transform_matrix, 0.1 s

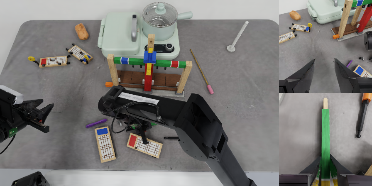R 247 -30 16, 14 -47 -87, -97 -25 -2, 14. L 235 285 202, 75 -33 -57, -41 -91 0, 32. Camera -2 -1 702, 49 1 -87, 1 -100 0
right matrix: 0.211 -0.968 0.137 0.247 -0.847 -0.251 -0.469 -0.030 0.488 -0.017 -0.873 0.016; gripper: 0.014
left matrix: 0.520 -0.407 0.751 0.235 -0.232 -0.913 -0.335 0.285 0.822 -0.001 -0.569 0.202; gripper: 0.032

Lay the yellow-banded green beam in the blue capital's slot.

right matrix: 0.226 -0.965 0.136 0.245 -0.835 -0.263 -0.483 -0.033 0.501 -0.004 -0.865 0.042; gripper: 0.001
left matrix: 0.568 -0.372 0.734 0.258 -0.220 -0.928 -0.301 0.294 0.793 0.009 -0.609 0.194; gripper: 0.033
